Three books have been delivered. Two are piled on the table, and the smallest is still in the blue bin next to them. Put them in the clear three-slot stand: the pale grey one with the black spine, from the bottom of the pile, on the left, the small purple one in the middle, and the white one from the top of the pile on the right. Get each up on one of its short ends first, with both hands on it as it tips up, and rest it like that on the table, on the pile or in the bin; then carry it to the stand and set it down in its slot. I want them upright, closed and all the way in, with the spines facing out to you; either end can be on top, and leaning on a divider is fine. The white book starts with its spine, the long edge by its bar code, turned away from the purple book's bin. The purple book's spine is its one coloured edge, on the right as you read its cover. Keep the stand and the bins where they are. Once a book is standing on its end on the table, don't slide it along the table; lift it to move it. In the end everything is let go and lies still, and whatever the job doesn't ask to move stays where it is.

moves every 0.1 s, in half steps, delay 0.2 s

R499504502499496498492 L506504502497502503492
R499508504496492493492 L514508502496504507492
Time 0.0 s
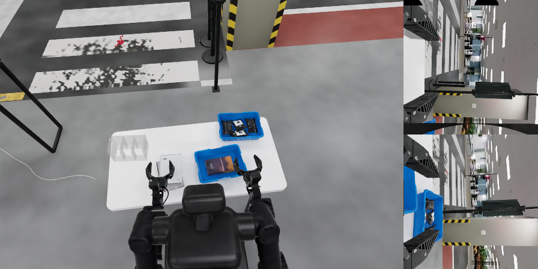C557 R563795414485502599599504515108e576789263 L437797410494493600600497506108e439797261

R498516506491486485486e582482518 L528512505493508512485e441496503
R495518509491480481489e601476525 L540520506487512517488e420492506
R494526509488474476485 L550522507486516521484
R495530509486474476489 L552522508488516522489
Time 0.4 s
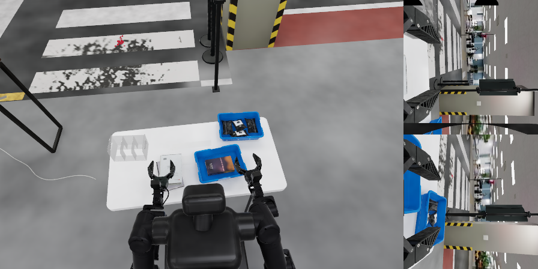C557 R563797415480506598598500520100e582788265 L439799410496497600600502504100e435797261

R499524512488474476485 L549520509488514524485e444494522
R499522512488474476489 L547520509486514523489e443494526
R501524513488476476485 L552518508486516521485
R499522512488476476489 L551518510488514522489
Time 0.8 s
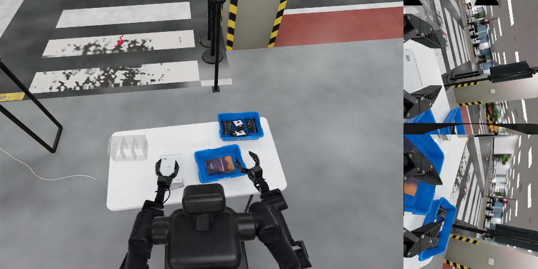C557 R561804417462522590590486542081e599783272 L449806412507510599597521491081e423795264

R499524512488476476485 L549518509488514522485
R498522514488476476489 L549518509486516521489
R498524514486474476485 L549518509486514521484
R497524512488474476489 L549516511488514522489
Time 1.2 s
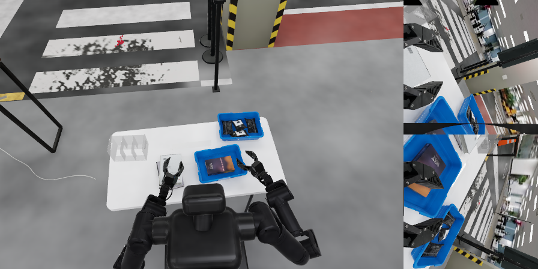C557 R560809418453536581579477557068e609779280 L457811413513521597592533480067e417796269

R498524514488474476485 L551518510488516522485
R499528512488474476489 L549518509486514521489
R500524515488476476485 L551518510486514521485
R499526512488476476489 L553516510488516522489
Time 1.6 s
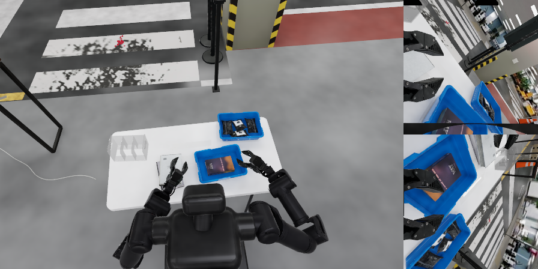C557 R559815420446552566562472573051e618772292 L466816415518534592583545467051e414797279

R498522514488474476485 L551518510488516524485
R498524514488474476489 L549520509486516523489
R498522516488476476485 L549520511486514521484
R498522516488476476489 L549520511488514522489
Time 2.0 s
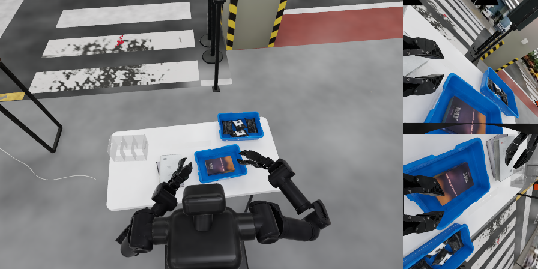C557 R559822422446569548540471587033e622766308 L477822416521549585569554452033e414798295

R497520518488474476485 L551522510488516524485
R497520518490474477489 L549522511488516524489
R493518517491476479488 L547520510488514522488
R494518515491480481493 L541518509489512520492
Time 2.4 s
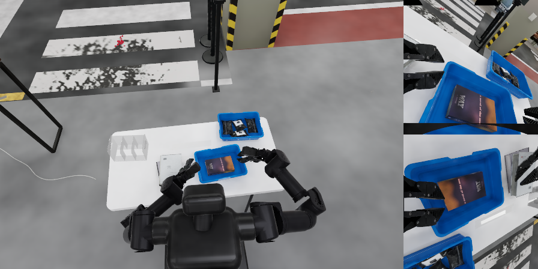C557 R559828423452583530518475595017e620764321 L486828418520561577554559439017e416796312

R494510513493486488500 L531512508492510514495
R493508511494488490493 L523508508494508513492
R498510508494488490494 L519510507495506511495
R494508507496490493500 L519506505495506509500e522494525
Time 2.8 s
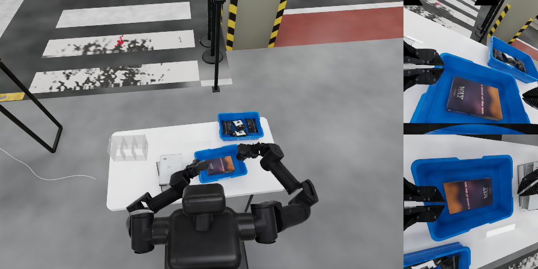C557 R559832425460590519502481598004e616764330 L493832419518569570542559431003e420793325

R498506508496492493500 L515508504496504507500
R497506505496492493500 L516510502496504507500
R497502503499494496500 L508506502
R497502503499494496500 L507502504497502503500
